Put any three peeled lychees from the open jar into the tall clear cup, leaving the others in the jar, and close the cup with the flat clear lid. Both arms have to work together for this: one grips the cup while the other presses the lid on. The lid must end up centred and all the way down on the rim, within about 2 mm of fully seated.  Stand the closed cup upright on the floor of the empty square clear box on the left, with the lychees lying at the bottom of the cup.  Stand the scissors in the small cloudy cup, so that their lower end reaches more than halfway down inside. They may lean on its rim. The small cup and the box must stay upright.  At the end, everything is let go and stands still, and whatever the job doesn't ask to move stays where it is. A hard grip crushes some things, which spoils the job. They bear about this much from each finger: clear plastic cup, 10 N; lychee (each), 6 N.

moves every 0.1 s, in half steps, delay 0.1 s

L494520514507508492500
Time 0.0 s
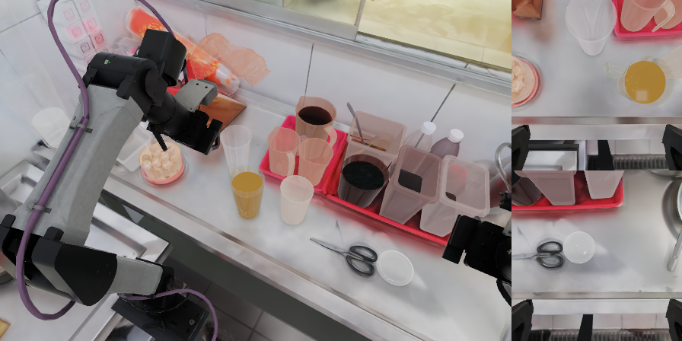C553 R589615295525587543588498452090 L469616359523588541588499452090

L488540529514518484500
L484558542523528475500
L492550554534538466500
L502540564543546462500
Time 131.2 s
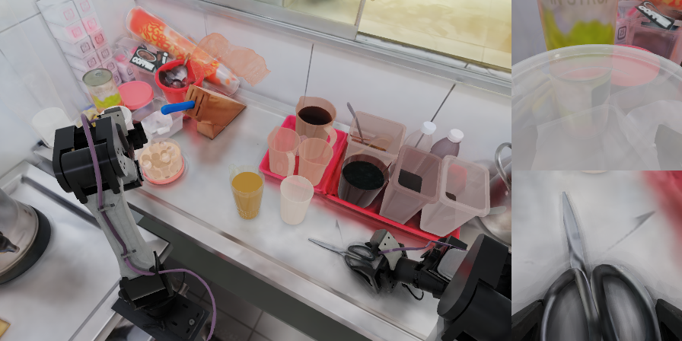C553 R565688324435555552563501578073 L397659413464518592593500537080

L502504499
hold
hold
hold
R500478496502494486490 L502502499500500500510
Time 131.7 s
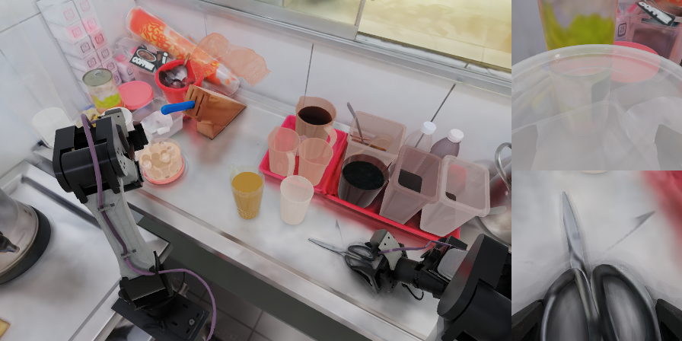C553 R565688324435555553563501578073 L397660413464518591593500537080

R503456492504488473490 L502502499500500500510
R502434490506480459490 L502502499500500500507
R502414490507476449490
R495410494507474444490
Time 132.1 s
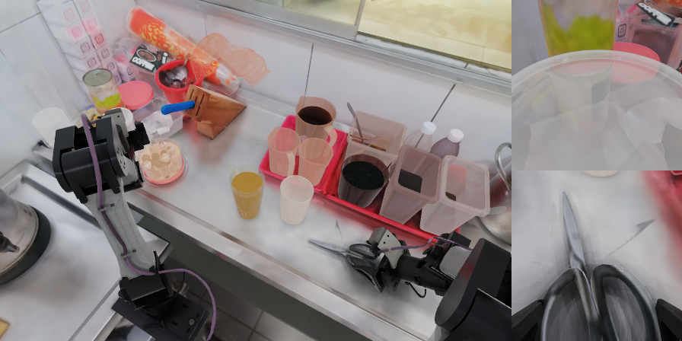C553 R565681323439561550557491581073 L397660413464518592593500537089

R493412495505474441490
R486414498504474442490 L505494488
R480414501503476440490 L511488474
R478412505504478442490 L519478454
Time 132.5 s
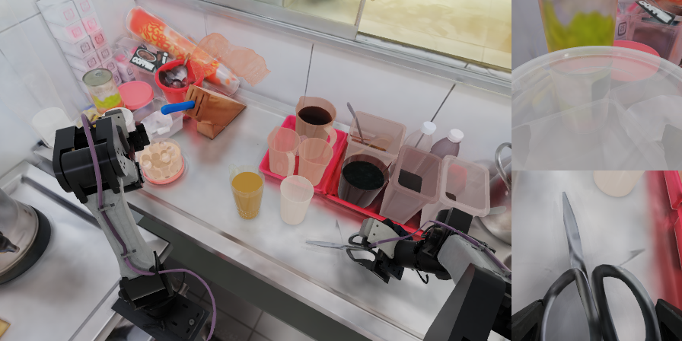C553 R561670323448572546543476587073 L397661412464520591593500537089

R476412506505480441490 L524458442
R491434505503488453490 L515446459508500503500
R491432505505488453490 L518434452509500504500
R490426507505488450490 L523428441508500503500
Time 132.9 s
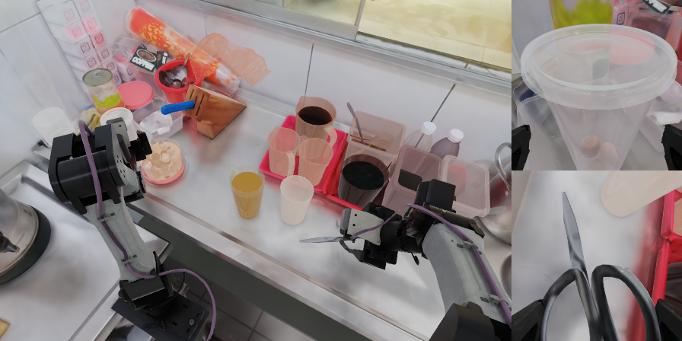C553 R554659325460582542524465591073 L401659403464521591593500537089

R481408512509484444490 L534420417
R476392515513480439490 L535412412
R480392513513482439490 L524442442
R487398509511484438490 L514482470
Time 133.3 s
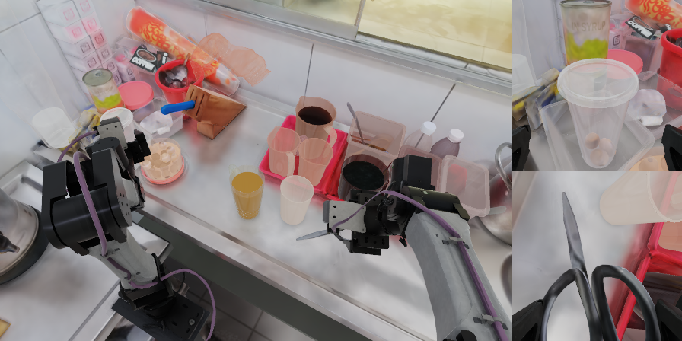C553 R546647328475588540503459591073 L406643390464513592593500537089

R501424502509492452490 L504520491488500495500
R503424501509492452490 L502528495487500496500
R496420502510490450490 L501518497491500496500
R501424506511492456490 L501512497495500498500
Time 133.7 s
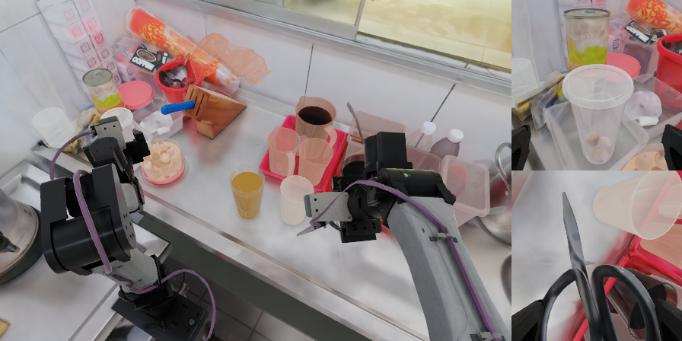C553 R542639329487591540489458590073 L406645389464516592593500537089

R492420515512490453490 L501506497
R495428516509490448490
R503440514508494455490
R493436522510490454490
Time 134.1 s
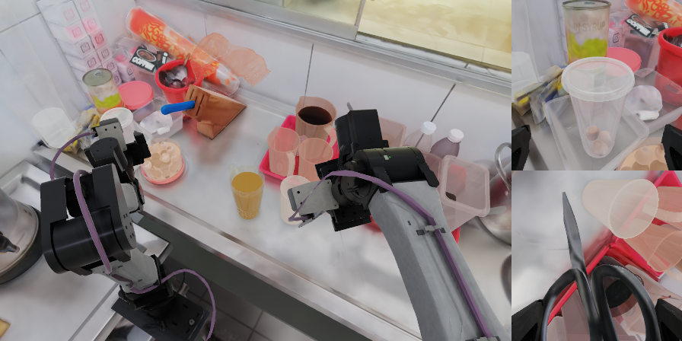C553 R535628332501590544470458586073 L406646389464519591593500537089

R492436529511490452490 L500496500
R500442530512492458490 L500494500
R489450540512490458490 L500494500
R490454546513492455490 L500494500
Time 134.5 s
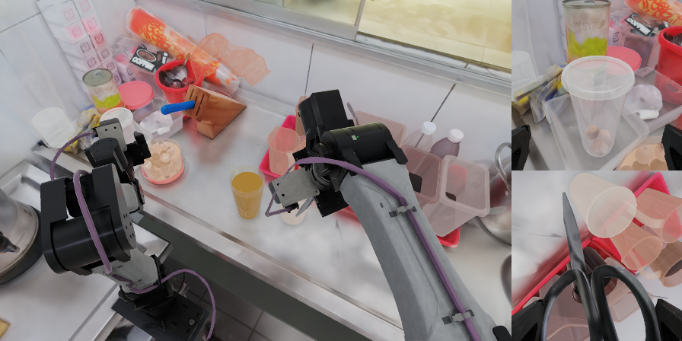C553 R530624336510588546459462583073 L406646389464519591593500537089

R488452556515492456490 L500494500
R487462554513492460490 L500494500
R499468546511494465490 L500494500
R506468542512498471490 L500496500
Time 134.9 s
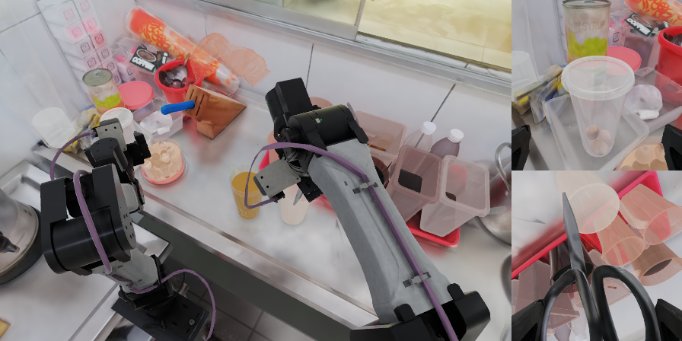C553 R524622344519585548448467579073 L406646389464519591593500537089

R507470535511498474490
R506468529513498477490
R504468525512500480490
R507468521513500482490
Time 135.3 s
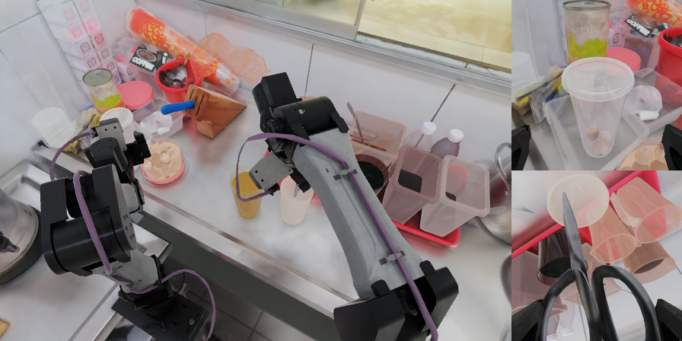C553 R522622349524583549443471577073 L406646389464518591593500537089

R506468524513500482490
R507470521511500483490
R506468524511500483490
R509470518512500485490
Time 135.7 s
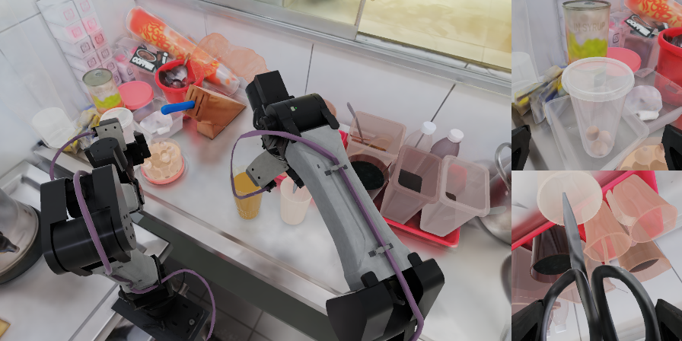C553 R521622352526582551441472576073 L406646389464518591593500537089

R513470511511502486490
R514470506511502487490
R514470506511502487490
R514470506511502487490
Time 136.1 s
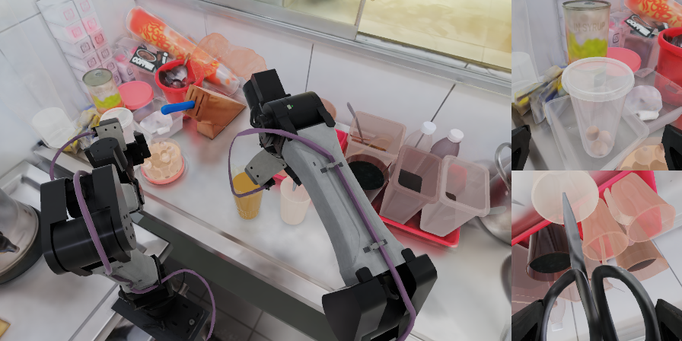C553 R520622352527582551440473576073 L406646389464518591593500537089

R513470507511502490490
R513472507511502490490
R510474506510502493490
R506482503507502496490
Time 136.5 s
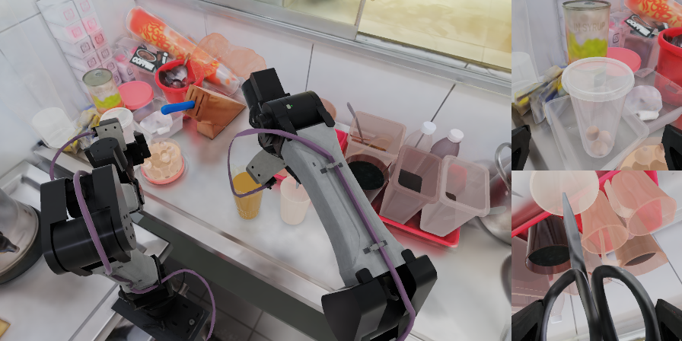C553 R522621353531579552439474575073 L406646389464518591593500537089

R502486504
R501490502
R500492500
hold
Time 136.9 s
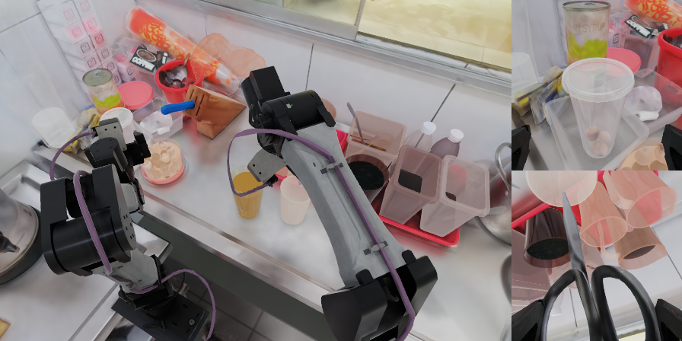C553 R522619354532578554439473575073 L406646389464518591593500537089

hold
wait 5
R500522500
R499546503
R498574505
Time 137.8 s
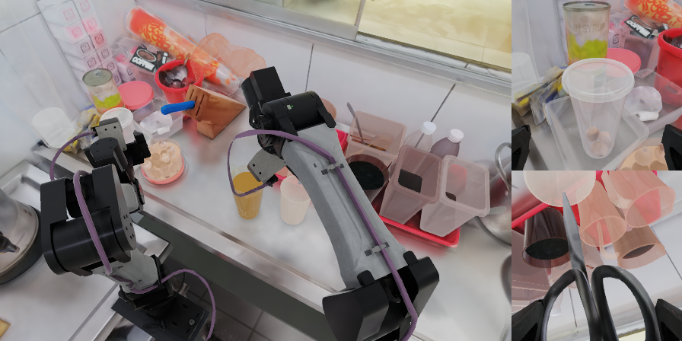C553 R522620353532578554439473575073 L406646389464518591593500537089

R496586513
R496566518
R495562521506500503490
R495558521507500505490
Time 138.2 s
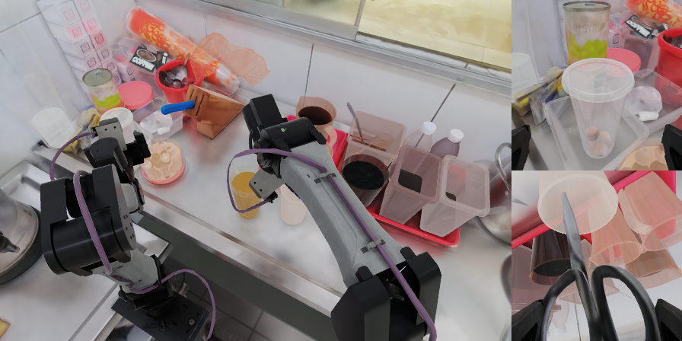C553 R523633353533579552439476576073 L406646389464518591593500537089

R496548513505500504490
R498548513
R498542513
R498546510
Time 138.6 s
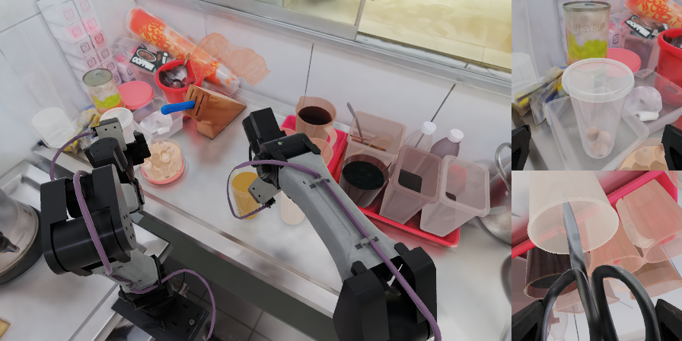C553 R522642354532578554439473575073 L406646389464518591593500537089

R499542507
R501534506
R503532505
R502526504
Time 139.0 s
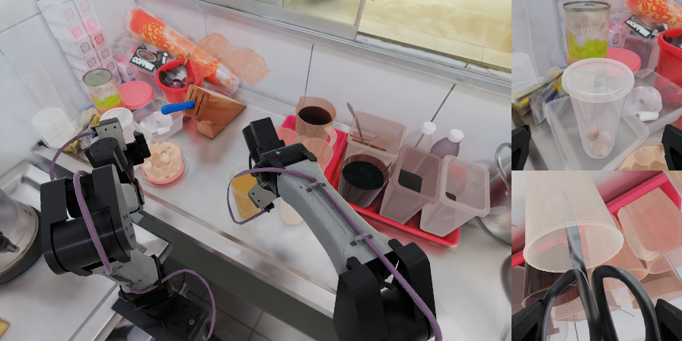C553 R522646355532577554439473575073 L406646389464518591593500537089

R502524504
R504526503
R504532500
R504534500
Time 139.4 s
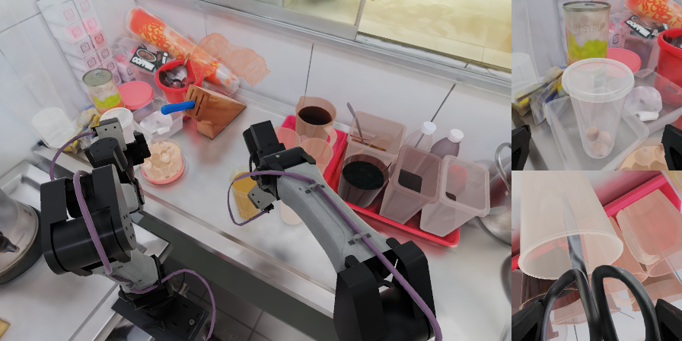C553 R522648355532577555440471574073 L406646389464518591593500537089

R504528500
R503522501
R504520498
R504520498
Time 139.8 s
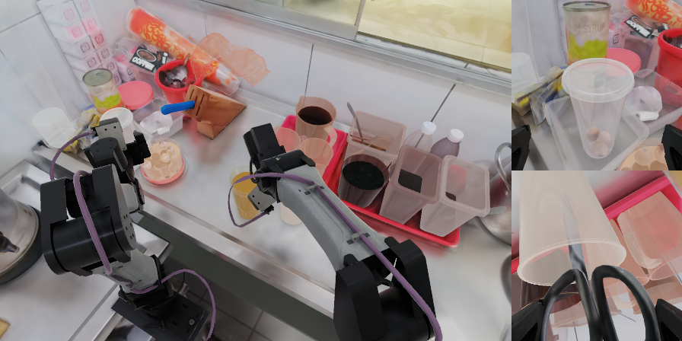C553 R522649356532577556440471574073 L406646389464518591593500537089

R504520495
R504520495
R505518497
R502514499
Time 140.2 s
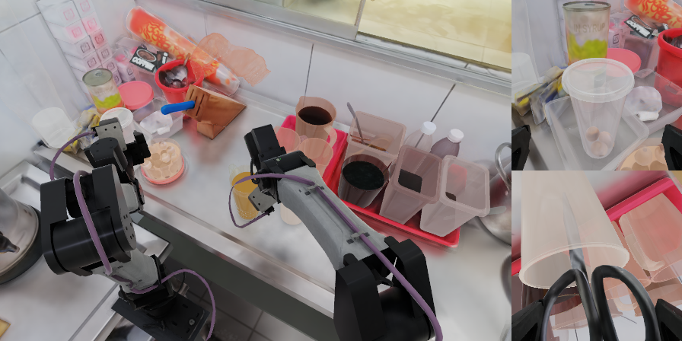C553 R522650355531577555440471574073 L406646389464518591593500537089

R500508500
R498508501
R498506501
R500506500
R500506500
R500506500
R500506500
R500506500
R500506500
R500504500
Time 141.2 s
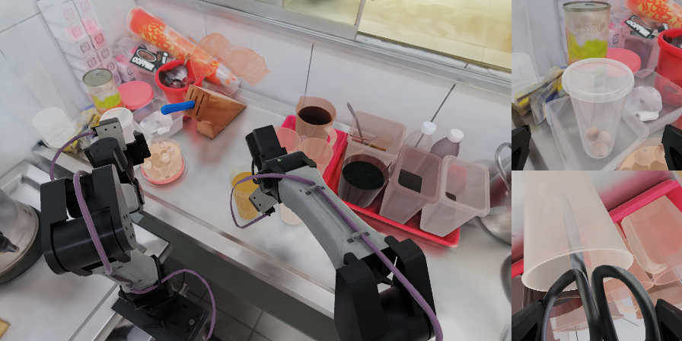C553 R522651355531578555440472575073 L406646389464518591593500537089

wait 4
R503502501
R504504500
R507508501
R511510499
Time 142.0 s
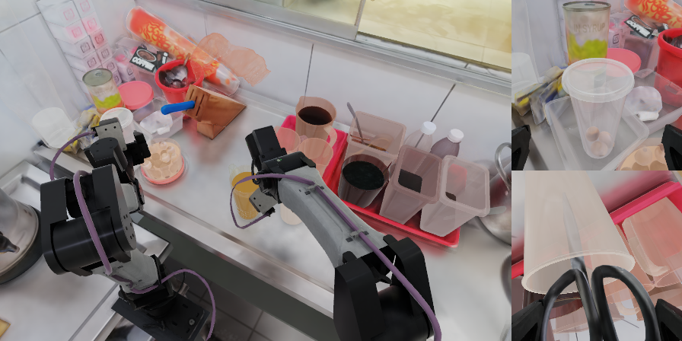C553 R522652355531578554439472575073 L406646389464518591593500537089

R509506500
R505500502
R501494502503500501517
R499494503503500501517
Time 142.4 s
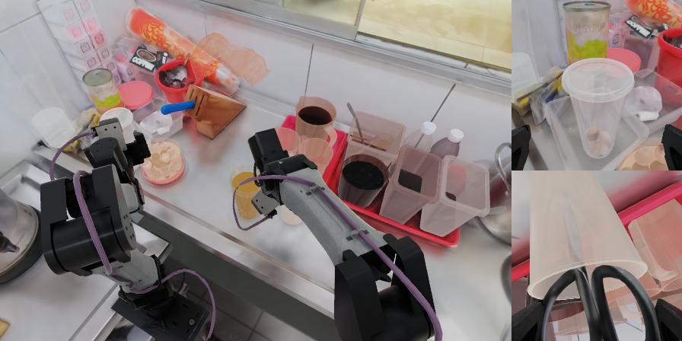C553 R524653355532578553439473575074 L406646389464518591593500537089

R501494502503500501514
R500496500
R502496499
R502496499
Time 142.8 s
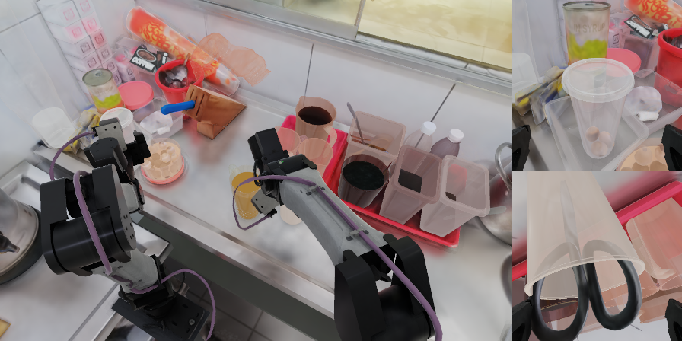C553 R523653355532578554439473575089 L406646389464518591593500537089

R502496499
R502494499
R502494499
R502494499
R494478488
R487462475
R475432452
R465404437
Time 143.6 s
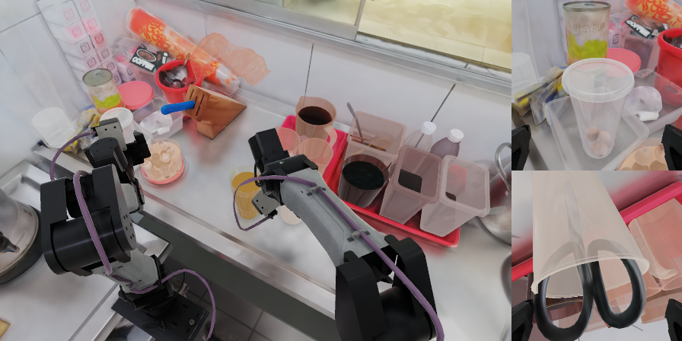C553 R524652354532578553439474575089 L406646389464518591593500537089

R454378425
R455366418
R478406435502506499500
R501452454498508496500
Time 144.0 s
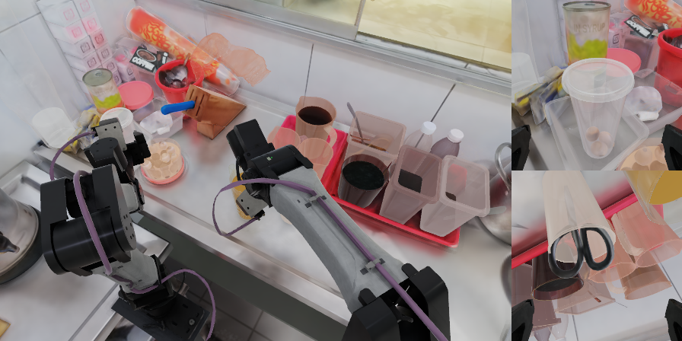C553 R513633344528577557437469572089 L406646389464518591593500537089

R515488472495508494500
R514498488496508493500
R508494494498506496500
R505494497
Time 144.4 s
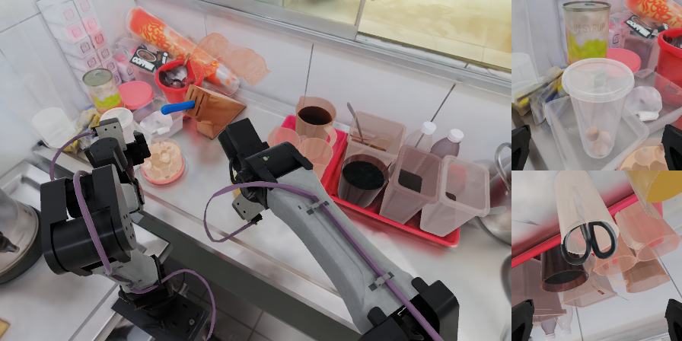C553 R514632340530578555438472573089 L406646389464518591593500537089

R503494501
hold
hold
R499504503
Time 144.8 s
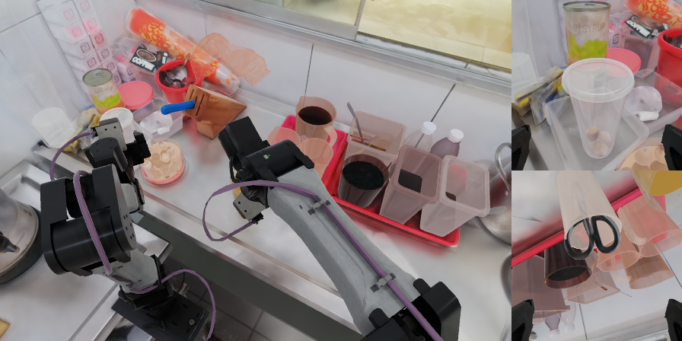C553 R515631340531578555440472575089 L406646389464518591593500537089

R499506503
R498506501
R496504502
hold
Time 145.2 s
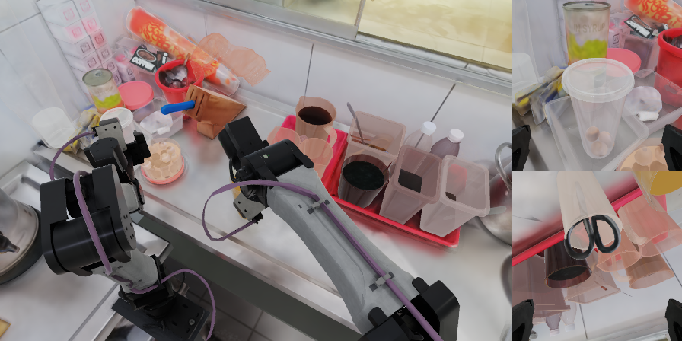C553 R515631340532578554440472575089 L406646389464518591593500537089

hold
hold
hold
hold
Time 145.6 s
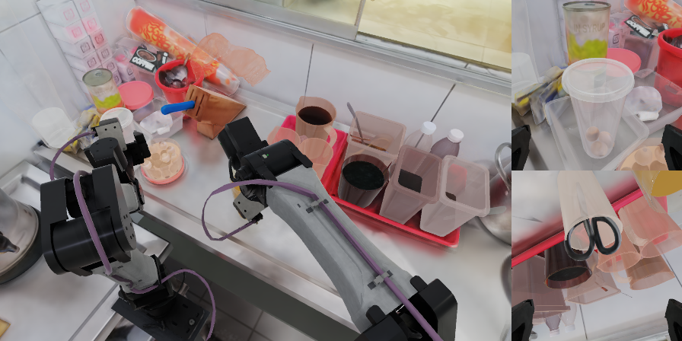C553 R515632340532578554439473575089 L406646389464518591593500537089

hold
hold
hold
hold
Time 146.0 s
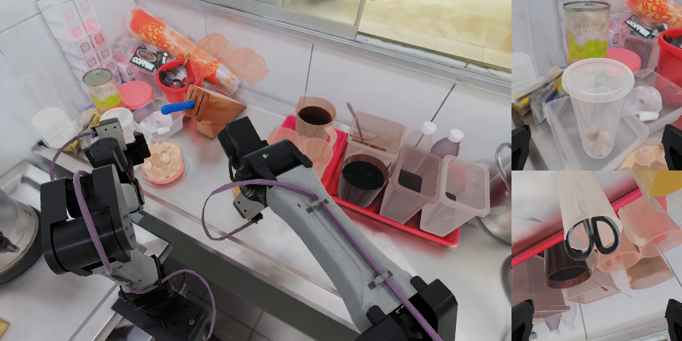C553 R515631340532578554440473575089 L406646389464518591593500537089

hold
hold
hold
hold
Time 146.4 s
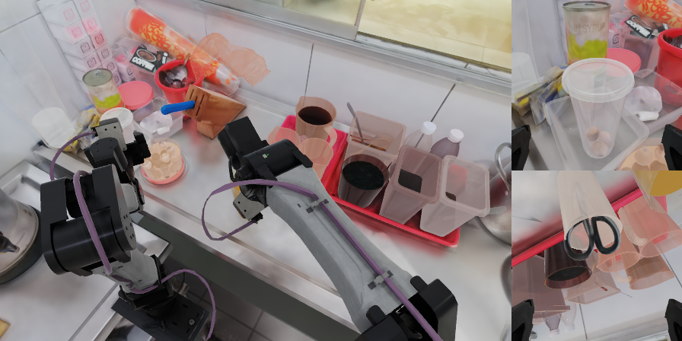C553 R515631340532578554440473575089 L406646389464518591593500537089

hold
hold
hold
hold
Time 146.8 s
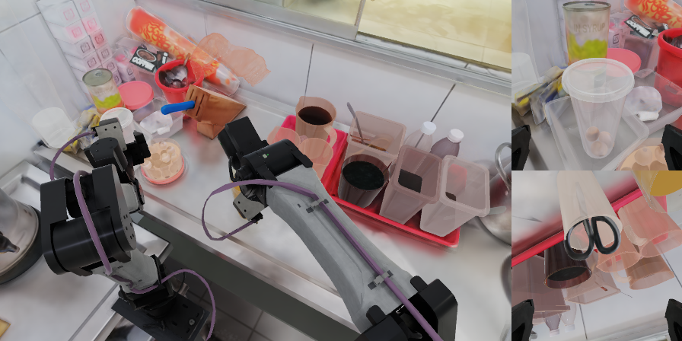C553 R515631340532578554440473575089 L406646389464518591593500537089

done
